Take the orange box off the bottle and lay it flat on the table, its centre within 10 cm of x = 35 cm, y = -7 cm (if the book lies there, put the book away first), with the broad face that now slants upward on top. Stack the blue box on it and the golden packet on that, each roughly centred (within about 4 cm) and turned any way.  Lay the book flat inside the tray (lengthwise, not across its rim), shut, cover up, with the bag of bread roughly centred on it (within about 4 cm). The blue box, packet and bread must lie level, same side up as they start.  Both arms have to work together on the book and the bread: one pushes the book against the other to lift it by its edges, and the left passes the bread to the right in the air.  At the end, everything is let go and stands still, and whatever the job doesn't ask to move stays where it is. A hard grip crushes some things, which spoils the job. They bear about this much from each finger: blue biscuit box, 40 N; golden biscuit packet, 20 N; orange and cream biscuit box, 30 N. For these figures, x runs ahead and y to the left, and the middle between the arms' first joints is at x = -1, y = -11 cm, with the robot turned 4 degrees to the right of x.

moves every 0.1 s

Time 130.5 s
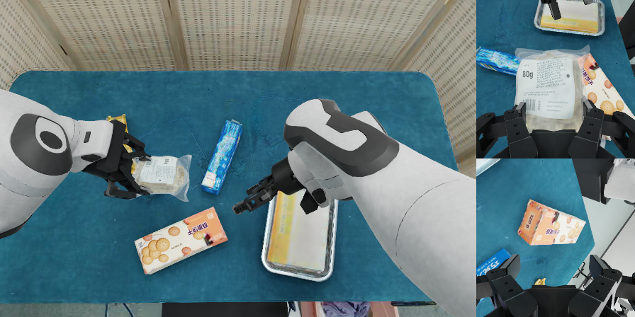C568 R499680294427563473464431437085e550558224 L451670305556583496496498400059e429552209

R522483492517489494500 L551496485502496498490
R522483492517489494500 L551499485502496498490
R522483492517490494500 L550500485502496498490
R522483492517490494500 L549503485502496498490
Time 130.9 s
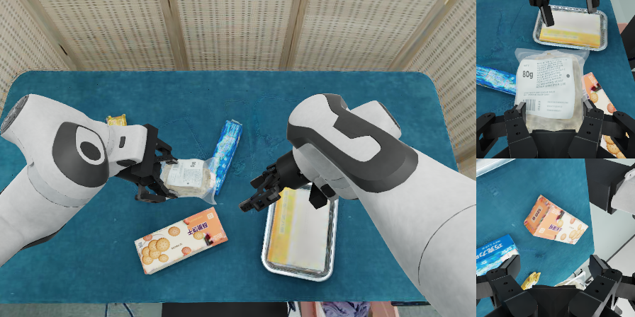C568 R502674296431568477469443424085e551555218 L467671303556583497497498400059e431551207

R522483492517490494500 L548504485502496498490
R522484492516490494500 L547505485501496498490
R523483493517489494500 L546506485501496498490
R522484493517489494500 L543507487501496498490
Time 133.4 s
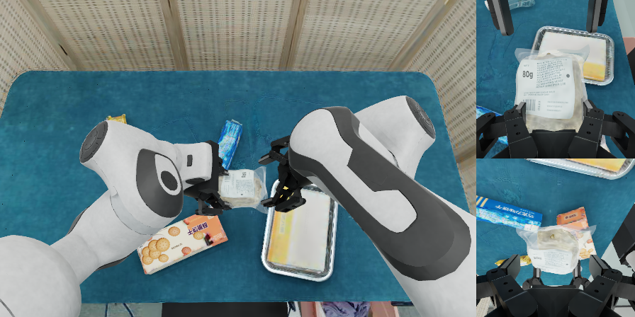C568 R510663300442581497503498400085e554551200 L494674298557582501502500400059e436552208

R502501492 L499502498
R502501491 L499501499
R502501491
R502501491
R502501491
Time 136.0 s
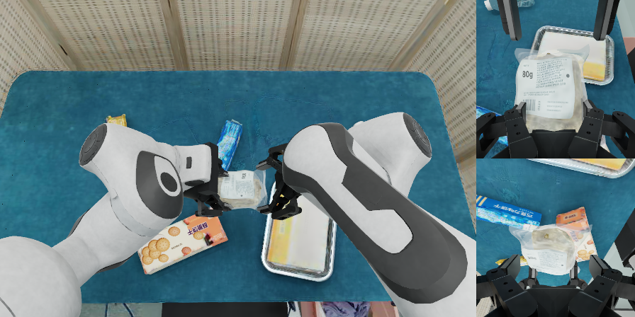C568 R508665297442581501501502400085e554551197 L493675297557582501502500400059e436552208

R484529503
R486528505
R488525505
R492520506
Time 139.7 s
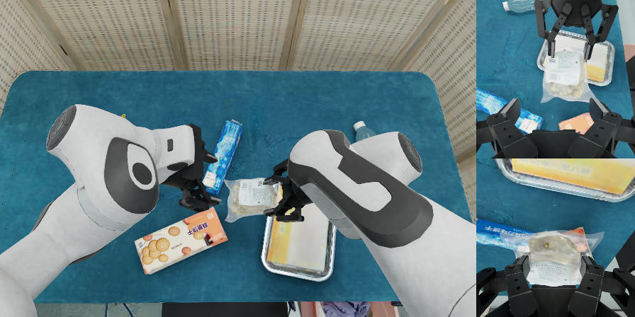C568 R515681296442581499502501400059e553552208 L487664301556583504512497401085e434551200

R540520483 L493515514495487510500
R542521482 L495518519495485511500
R540521483 L496521521495486510500
R540523483 L498523525494485510500
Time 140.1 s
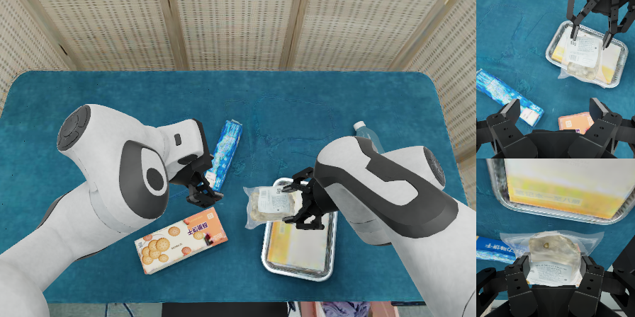C568 R527686293441581500501501400059e555553209 L486666304549587508528493404085e435551202

R541526482 L498523528494484510500
R537525483 L499522528494485510500
R536529483 L500522529494485510500
R534533484 L501522530494484510500
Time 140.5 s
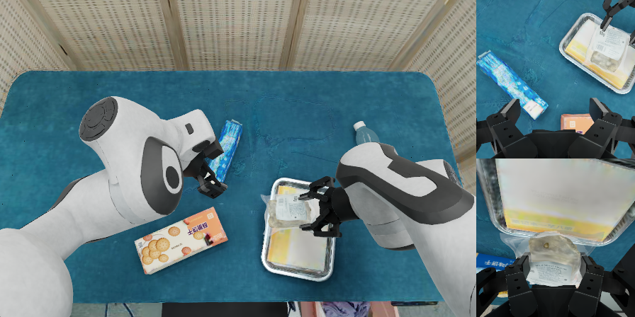C568 R538693289442581500501501400059e556554214 L486670309540591509544490411085e436552208

R530531485 L501521528495486509500
R526534487 L501522530495483509500
R523536490 L501524533494481510500
R516533495 L502526536494479511500
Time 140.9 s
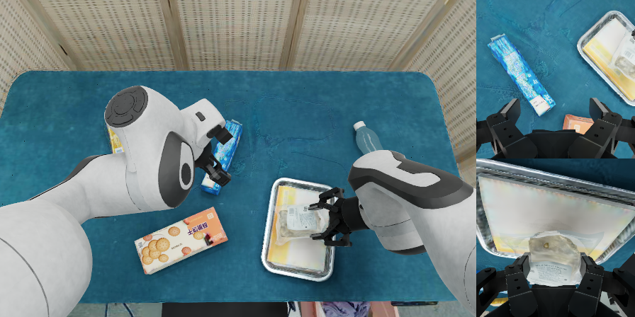C568 R545702285441581499502500400058e557557221 L486675315530595510561489421085e438553216

R511530499 L504527538493478511500
R507524502 L505530537493477511500
R505519503 L506532535493477510500
R504514503 L505536531493477511500
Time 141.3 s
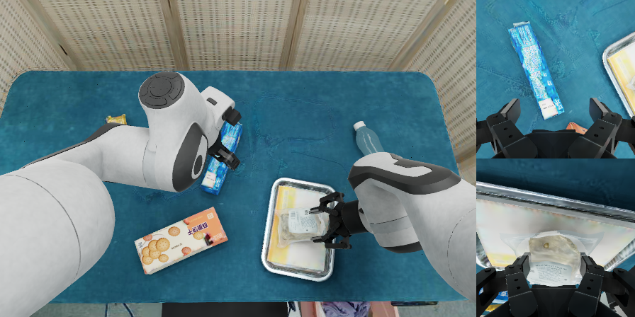C568 R546708285441581498502500400058e558559227 L487681324518598509580491440085e440557227

R503511502 L504538527492478511500
R503510501501501498527 L504538524492478511500
R503510500500501497527 L503538524492478511500
R504510500500500497527 L502539522493482510500
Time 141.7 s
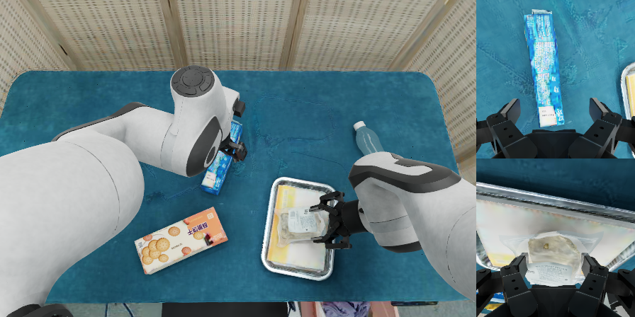C568 R546709285441580499502501400071e558560228 L488690328507600503592494462085e444563237

R504510500500500497520 L501540520495486509500
R503508500500500498508 L500536516497492507500
R503506500 L499532512498496506500
R507500500 L499522509499499504500
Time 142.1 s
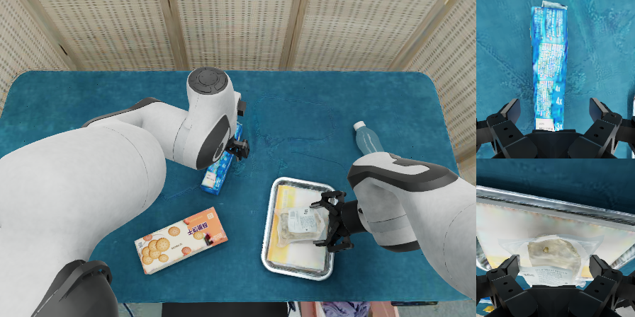C568 R546709286441581499502500400085e558560228 L488700331503600499596497471085e448568244

R511494500 L499514508500500504500
R518483499 L499508507501501503500
R525472497 L499505507501501503500
R529460494 L499505506501501503500
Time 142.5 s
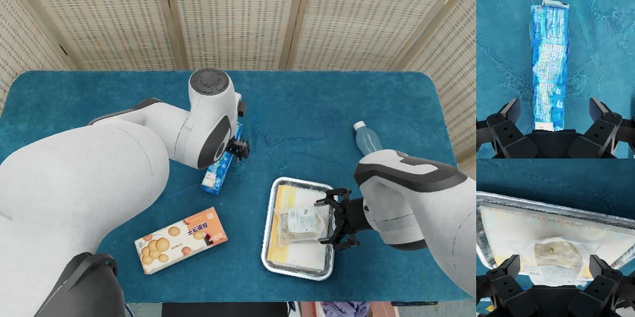C568 R550707287442581500503501400085e559559226 L488701332503600499596497472085e448569245

R530452492 L498505506501501503500
R525455491 L498506505501501503500
R523455489 L498506505501501503500
R521459486 L498506505501501503500
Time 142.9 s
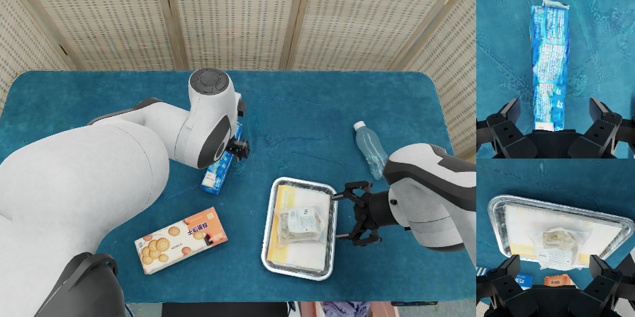C568 R558694288441581501502503400085e561555216 L488701332503600499596497472085e448569245

R519463485498500498500 L498506505501501503500
R517468485498500498500 L498506505501501503500
R515474485498500498500 L499505505
R513479486497500498500 L501505504
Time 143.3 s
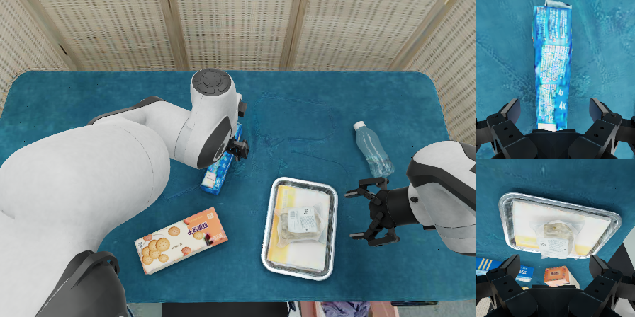C568 R562685287441580501502503400085e562553208 L487702332501600499596499471085e448570246

R511483486497500498500 L501503503
R510486487497500497500 L501502503
R510488488497500497500 L500501502
R510488489497500497500
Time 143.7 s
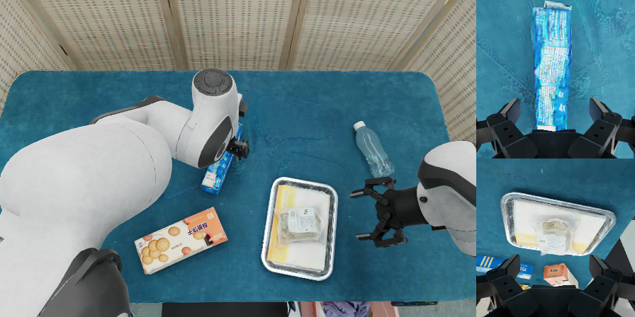C568 R564682286441580501502503400085e562552205 L488702333500600500596499471085e449570246

R509488489497500498500
R509489490497500498500
R509490490497500498500
R508493490497500497500
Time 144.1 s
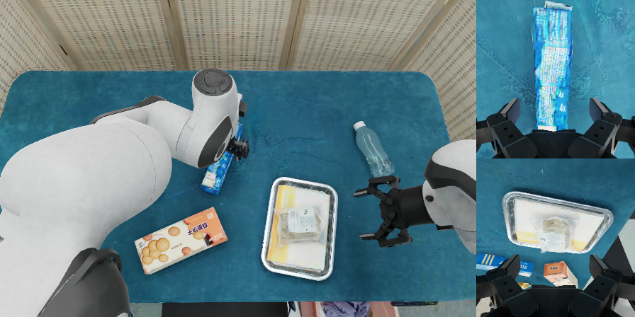C568 R565679286440580501502503400085e562552203 L488702333500600500596500471085e449570246

R507495490497500497500
R506496489497500497500
R505496489497500497500
R505496489497500497500
R505496490497500497500
R505497490497500497500
R505497490497500497500
R505497490497500497500
R505497490497500497500
R505497490497500497500
